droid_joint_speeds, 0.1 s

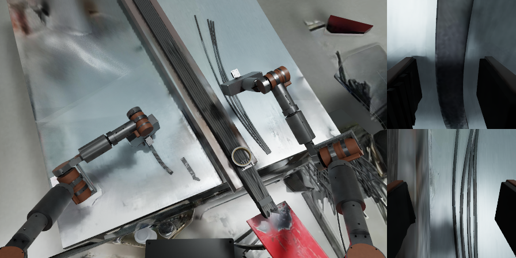R joints -31 70 59 -62 37 74 6, 727 -197 196, 53 23 -82, 40 -92 0, 51. L joints -133 -87 143 -64 -36 89 85, 545 184 17, 0 0 -100, -63 77 0, 34. Camera 72 -30 1315, 37 0 -93, -2 -100 -1

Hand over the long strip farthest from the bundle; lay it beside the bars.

[0.00, 0.00, 0.00, 0.00, 0.00, 0.00, 0.00, 0.28, -0.28, 0.05, -0.09, -0.28, -0.17, 0.42, -0.04, 0.53]
